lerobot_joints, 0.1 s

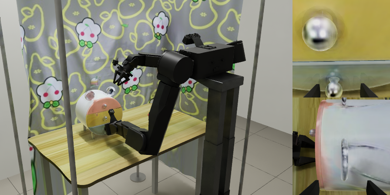R joints -71 3 66 -49 -64 42 52, 562 117 306, 9 67 -73, 99 -13 0, 47. L joints 6 -17 -15 79 19 3 -15, 502 227 66, 91 -13 -40, -14 -99 0, 39. Camera -940 1160 878, 72 -61 -34, -65 -76 0
{"right_j1.pos": -71.2, "right_j2.pos": 3.4, "right_j3.pos": 66.0, "right_j4.pos": -49.2, "right_j5.pos": -64.3, "right_j6.pos": 41.9, "right_j7.pos": 52.1, "right_grip.pos": 47, "left_j1.pos": 6.4, "left_j2.pos": -17.3, "left_j3.pos": -15.1, "left_j4.pos": 79.1, "left_j5.pos": 19.2, "left_j6.pos": 2.8, "left_j7.pos": -15.3, "left_grip.pos": 39}

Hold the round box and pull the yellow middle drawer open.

{"right_j1.pos": -71.2, "right_j2.pos": 3.6, "right_j3.pos": 65.9, "right_j4.pos": -49.4, "right_j5.pos": -64.1, "right_j6.pos": 41.6, "right_j7.pos": 52.2, "right_grip.pos": 50, "left_j1.pos": 0.9, "left_j2.pos": -19.4, "left_j3.pos": -13.1, "left_j4.pos": 88.1, "left_j5.pos": 19.6, "left_j6.pos": 4.1, "left_j7.pos": -18.0, "left_grip.pos": 34}
